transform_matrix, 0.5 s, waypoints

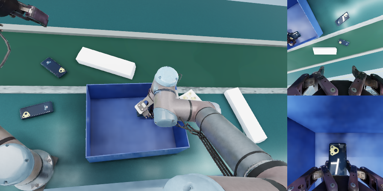R 387 -75 45, 0 0 -100, -92 -38 0, 58. L 375 366 430, 51 0 -86, -1 100 0, 87. Camera 22 -3 862, 47 -2 -88, 26 -95 16
right matrix: 0.382 -0.924 -0.001 0.387 -0.924 -0.382 0.000 -0.075 -0.001 0.001 -1.000 0.045; gripper: 0.058
left matrix: -0.862 -0.014 0.506 0.375 -0.013 1.000 0.004 0.366 -0.506 -0.003 -0.862 0.430; gripper: 0.087

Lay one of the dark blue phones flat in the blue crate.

right matrix: 0.383 -0.924 -0.002 0.399 -0.924 -0.383 0.001 -0.079 -0.001 0.001 -1.000 0.020; gripper: 0.018
